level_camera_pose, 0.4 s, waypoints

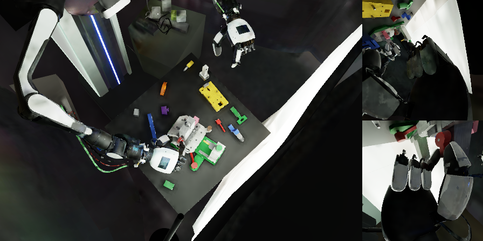R -5 1164 250, 62 19 76, -77 -2 64, 9, tips 38 90 66, 39 55 72, 22 74 5, 36 74 -9, 47 74 -25. L 173 1098 555, -57 46 -68, 67 -22 -71, 61, tips 43 -115 77, 41 -28 81, 28 -73 16, 41 -70 3, 56 -67 -11. Camera 1244, 0 96 27, 100 0 0
R499791313562519576423498564009t500500500i500500500m500500500r500500500l500500500 L543774389443546432567478429061t500500500i500500500m500500500r500500500l500500500

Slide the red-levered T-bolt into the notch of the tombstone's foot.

R498791312562519576423498564035 L543774389444547432568478430060t500499500i500501500
